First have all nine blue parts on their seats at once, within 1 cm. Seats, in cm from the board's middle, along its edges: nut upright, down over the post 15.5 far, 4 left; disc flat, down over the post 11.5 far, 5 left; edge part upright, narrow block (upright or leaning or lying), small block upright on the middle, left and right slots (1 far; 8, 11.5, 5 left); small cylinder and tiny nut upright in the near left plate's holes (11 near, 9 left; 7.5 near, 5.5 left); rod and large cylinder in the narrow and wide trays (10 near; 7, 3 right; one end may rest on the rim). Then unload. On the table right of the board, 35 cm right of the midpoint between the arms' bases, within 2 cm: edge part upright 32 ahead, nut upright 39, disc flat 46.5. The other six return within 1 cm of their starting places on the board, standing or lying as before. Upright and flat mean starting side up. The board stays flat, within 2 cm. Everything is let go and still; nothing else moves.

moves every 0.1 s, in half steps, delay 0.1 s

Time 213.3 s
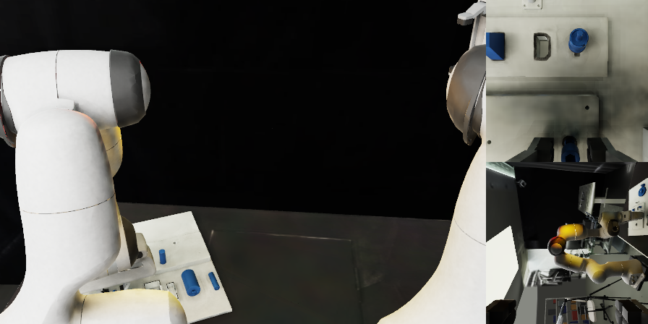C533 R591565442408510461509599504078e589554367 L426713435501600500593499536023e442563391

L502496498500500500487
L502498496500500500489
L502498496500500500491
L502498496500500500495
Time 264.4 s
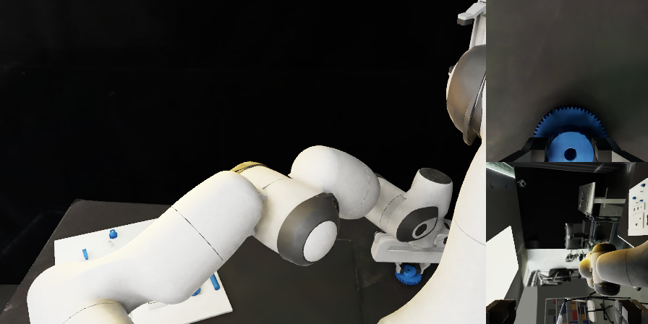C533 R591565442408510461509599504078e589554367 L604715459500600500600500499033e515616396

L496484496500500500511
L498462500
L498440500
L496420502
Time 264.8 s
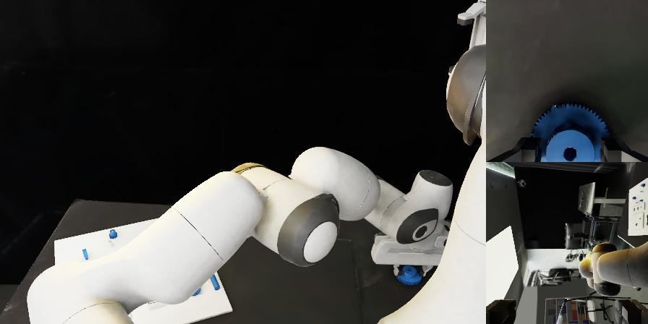C533 R591565442408510461509599504078e589554367 L604716458500600500600500499045e515616396

L469408514
L442406525
L383412549500496502500
L337418569500494502500
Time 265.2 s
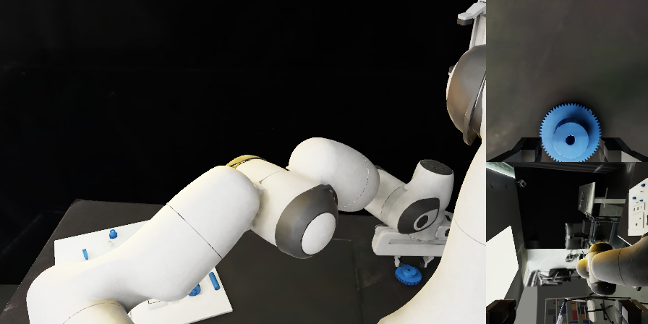C533 R591565442408510461509599504078e589554367 L603708461500600500600500500045e512611396

L298424584500492500500
L278430592502492498500
L270438580502492498500
L270444566502492496500
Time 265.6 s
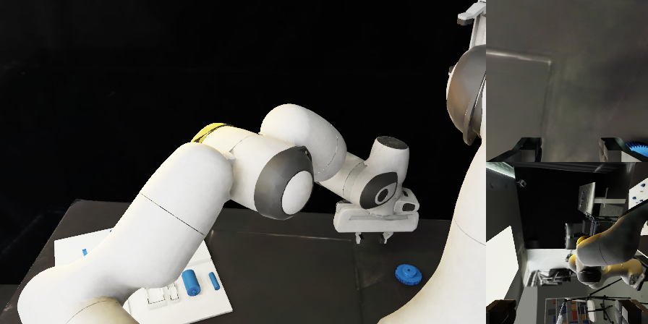C533 R591565442408510461509599504078e589554367 L577702475498600499600502507045e502598401

L275450544502490496500
L278452529504490496500
L278456513504490496500
L280456503504490496500
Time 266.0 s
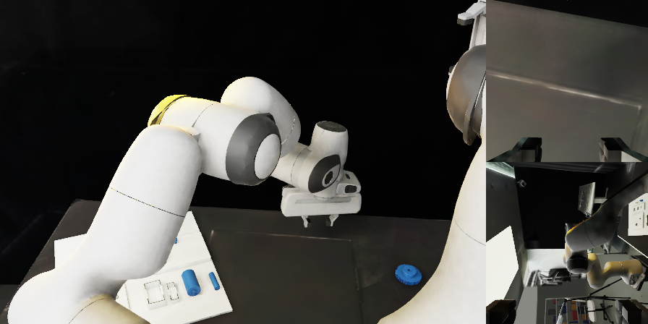C533 R591565442408510461509599504078e589554367 L545700486498600499599502514045e488587404

L279458491504490496500
L276460483504490496500
L277464475504488494500
L277466471504488494500
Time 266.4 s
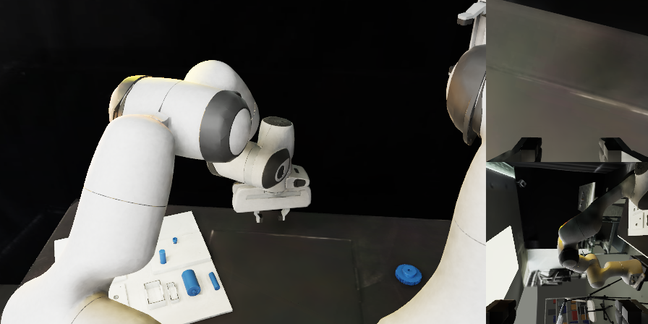C533 R591565442408510461509599504078e589554367 L514699488498600498598503520045e476578403

L279470471506488494500
L281472471506490496500
L283476475506490496500
L286478477506490496500
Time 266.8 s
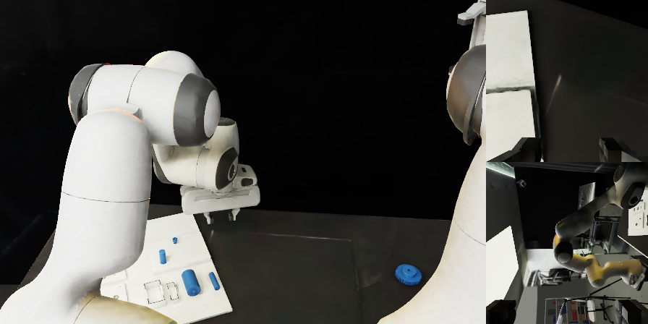C533 R591565442408510461509599504078e589554367 L481699487498600497596502527045e464572401

L288482484508490495500
L289486490508490495500
L289494498508492497500
L292500506508492497500
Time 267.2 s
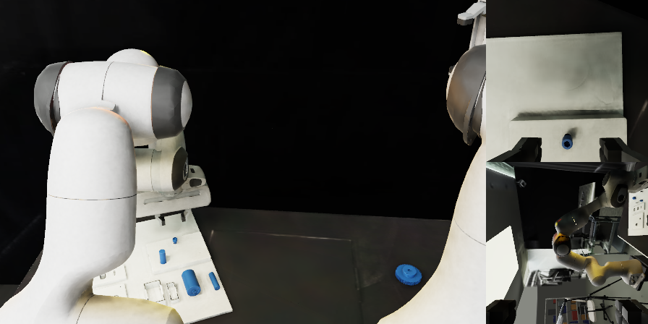C533 R591565442408510461509599504078e589554367 L450700486499600497594502533045e454571401

L306514513508496497500
L321524524506498498500
L356530527506500500500
L386532529
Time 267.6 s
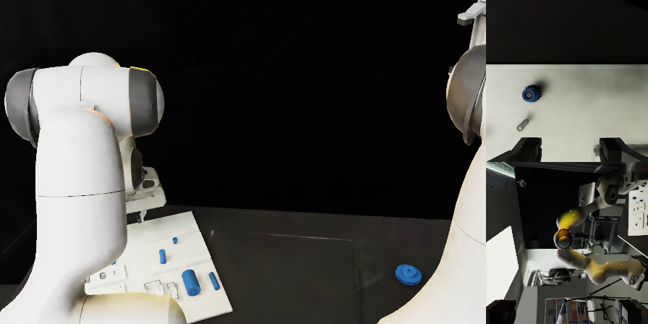C533 R591565442408510461509599504078e589554367 L421703487500600498593501536045e443574404

L432518523
L463502517506502500500
L481488512506502500500
L487480507506502500500
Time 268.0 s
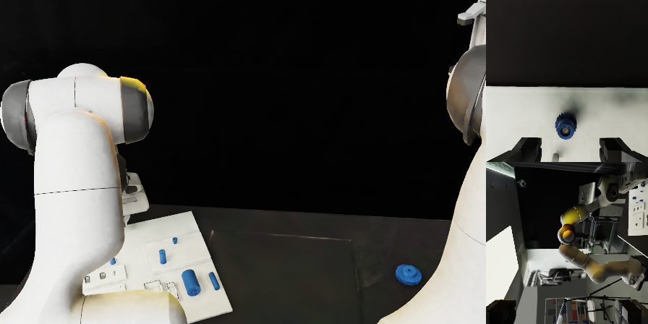C533 R591565442408510461509599504078e589554367 L412709489500600497593501536045e439580408

L486478503506502500500
L488478503506502500500
L488480499
L488482497
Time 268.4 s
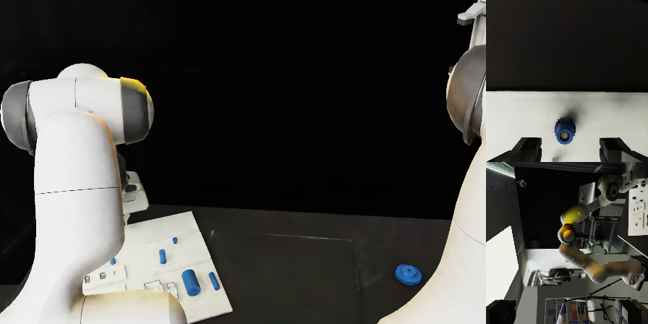C533 R591565442408510461509599504078e589554367 L411708490501600499593500536045e439580408

L494484494
L500490494
L505494492
L505500492
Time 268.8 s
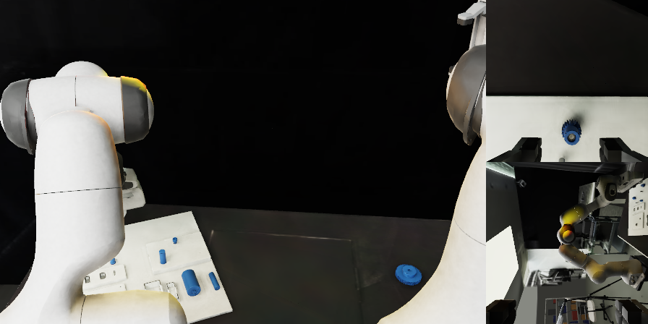C533 R591565442408510461509599504078e589554367 L410706491500600500593500536045e439579408

L503502492
L500502494
hold
hold
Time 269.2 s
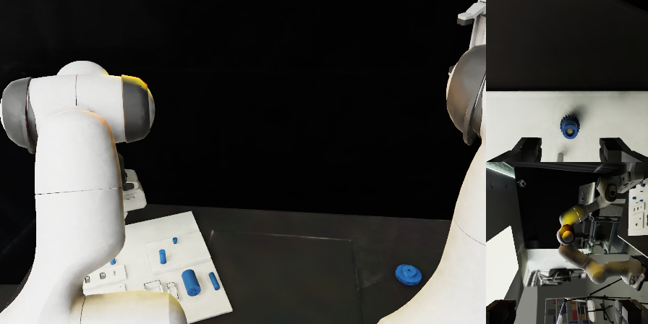C533 R591565442408510461509599504078e589554367 L410706490500600500594500535045e439578407

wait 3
L500510502
L500520502
L500528504
L500538504
L500542506
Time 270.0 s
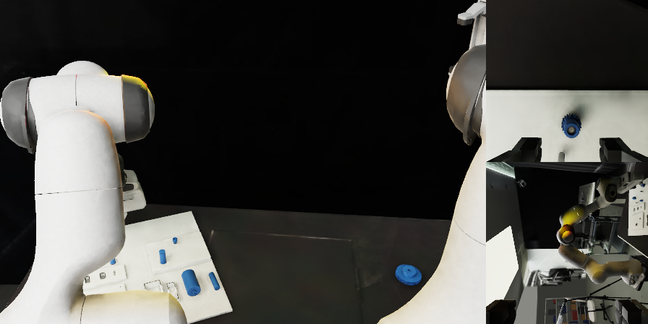C533 R591565442408510461509599504078e589554367 L410707489500600500593500536045e439579407

L501544508
L501540510
L501534512
L503528514
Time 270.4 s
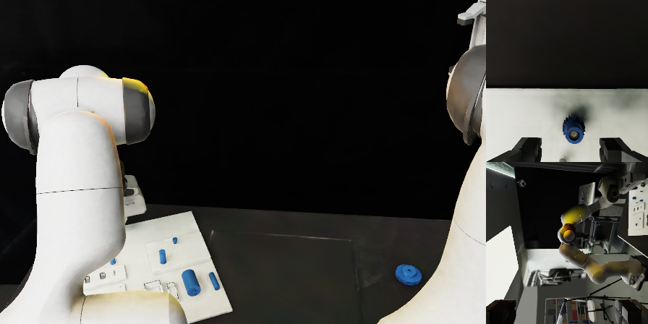C533 R591565442408510461509599504078e589554367 L410710488500600500593500536045e439580409

L503522516
L503518516
L503518516
L503518516
L501518516
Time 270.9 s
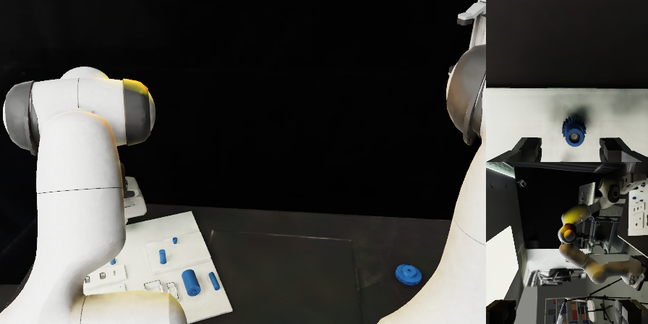C533 R591565442408510461509599504078e589554367 L410712489500600500593500536045e439581409

L499514512
L497508508
L496502504
L496498500
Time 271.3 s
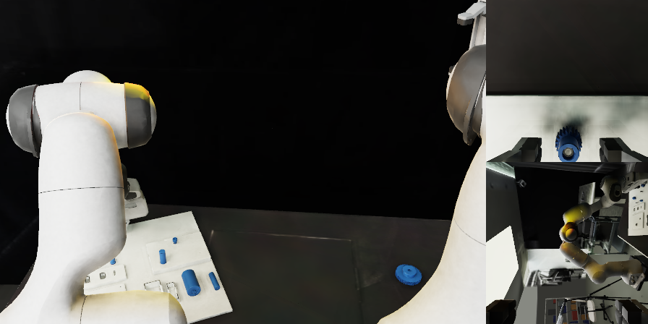C533 R591565442408510461509599504078e589554367 L411714490500600500593500536045e439583411

L498496498
L500496496
L500496496
L502496496
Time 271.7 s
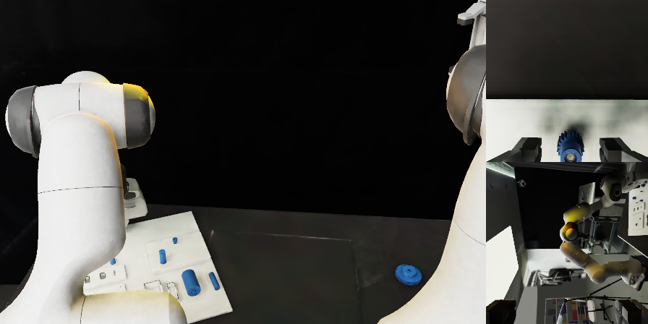C533 R591565442408510461509599504078e589554367 L410714491500600500593500536045e438583411

L502496496
L502496496
L502496496
L502496496
L502496496500500500492
L502496496500500500492
L502496496500500500484
L502496496500500500484
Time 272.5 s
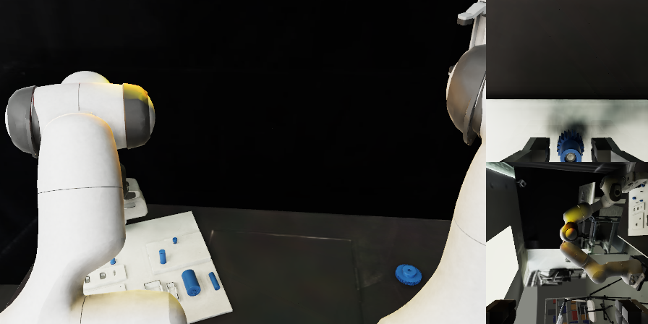C533 R591565442408510461509599504078e589554367 L410714491500600500593500536031e438583411

L502496496500500500484
L502496496500500500490
L502498496500500500494
L502498498500500500490
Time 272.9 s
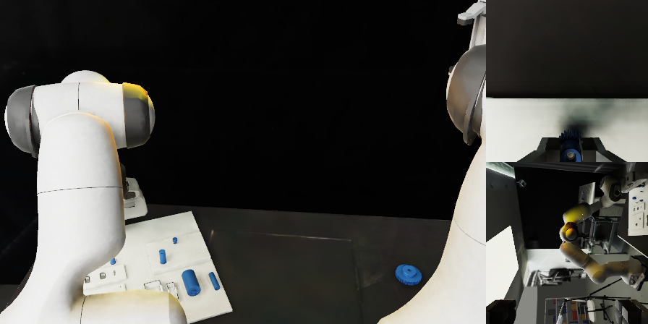C533 R591565442408510461509599504078e589554367 L410714491500600500593500536014e438583411

L502500498500500500494
L500502498500500500494
L502496496498500500494
L502492496
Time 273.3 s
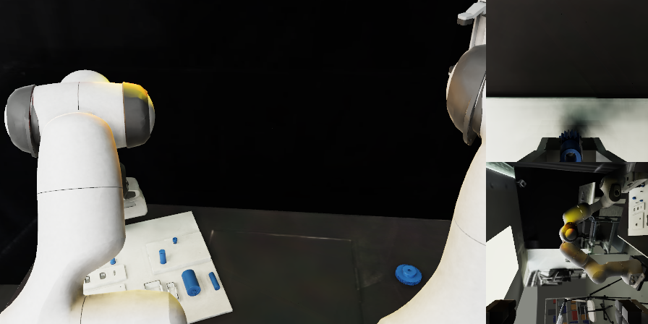C533 R591565442408510461509599504078e589554367 L410713491500600501593500536014e438583410

L502482496
L502472496
L502462496
L502456498
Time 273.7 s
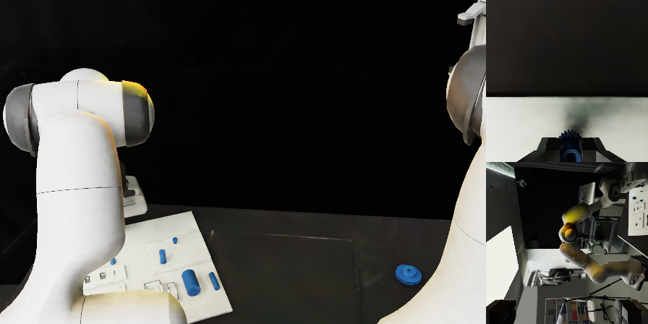C533 R591565442408510461509599504078e589554367 L410711491500600501593499536014e438582410

L500464498
L500478498
L498490498
hold
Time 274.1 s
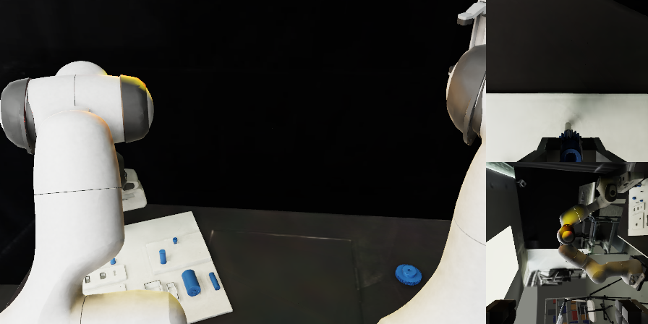C533 R591565442408510461509599504078e589554367 L411706490501600501593499536014e439579407

hold
hold
L496500502
L496500502
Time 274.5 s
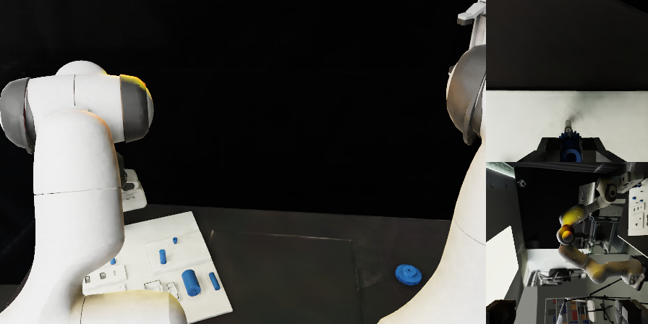C533 R591565442408510461509599504078e589554367 L411706490501600500593499536014e439578407

L494500504
L494500504
L496500506
L498500506
